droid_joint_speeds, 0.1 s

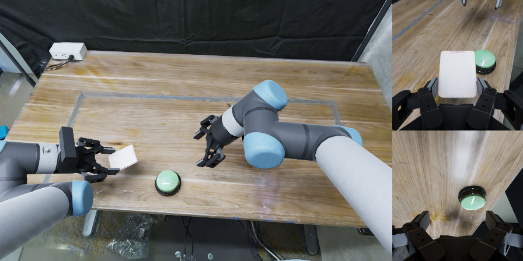R joints -183 -82 120 -120 -56 76, 452 -1 136, -8 57 -82, -99 -14 0, 85. L joints -173 -82 142 -168 -137 65, 409 253 127, 31 -70 -64, -91 -41 0, 59. Camera 104 -12 794, 54 3 -84, 5 -100 0

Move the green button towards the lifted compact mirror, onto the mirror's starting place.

[-0.45, 0.13, -0.26, 0.91, 0.54, -0.87, 0.00, 0.00, 0.00, 0.00, 0.00, 0.00, 0.00, 0.45]
